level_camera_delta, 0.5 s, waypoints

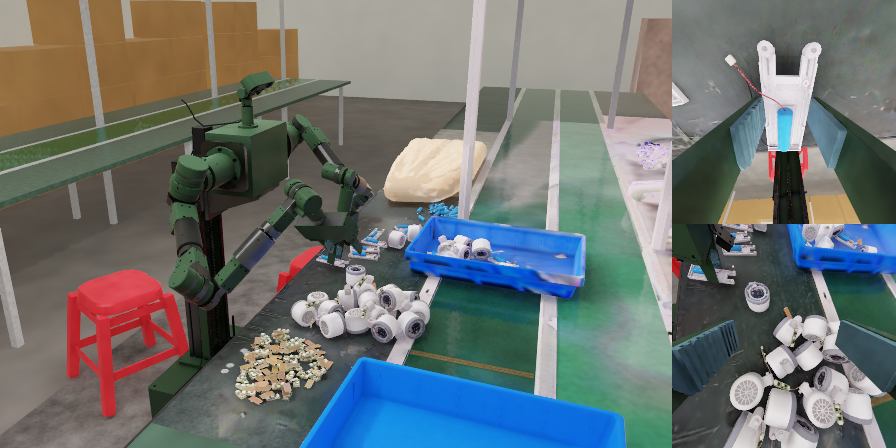R 24 631 1533, 44 75 49, 85 -17 -50, 86. L -5 771 1791, -17 98 8, -49 -1 -87, 39. Camera 814, 0 34 94, 100 0 0

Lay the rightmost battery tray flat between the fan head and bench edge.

R499505502500500501500 L477518428500477499461
